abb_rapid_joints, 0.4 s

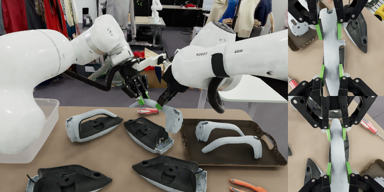R joints 39 -9 -11 -126 16 144 -35, 533 -112 225, 30 36 -88, 81 -59 4, 34. L joints -40 40 24 -57 -48 87 110, 581 -46 209, -32 -48 -82, -81 59 -2, 31. Camera -87 -20 625, 86 -3 -51, -1 -100 4
T_ROB_R: MoveAbsJ [38.9,-8.8,-11.3,-126.5,15.5,143.6,-35.4], vmax, fine, tool0;
T_ROB_R: g_MoveTo 33.7;
T_ROB_L: MoveAbsJ [-39.8,40.2,23.9,-57.0,-48.4,86.8,110.2], vmax, fine, tool0;
T_ROB_L: g_MoveTo 31.0;

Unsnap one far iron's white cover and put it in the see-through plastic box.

T_ROB_R: MoveAbsJ [39.0,-9.1,-11.4,-126.7,15.7,143.5,-36.1], vmax, fine, tool0;
T_ROB_R: g_MoveTo 59.3;
T_ROB_L: MoveAbsJ [-39.9,40.1,23.9,-57.1,-48.4,87.2,109.7], vmax, fine, tool0;
T_ROB_L: g_MoveTo 0.0;
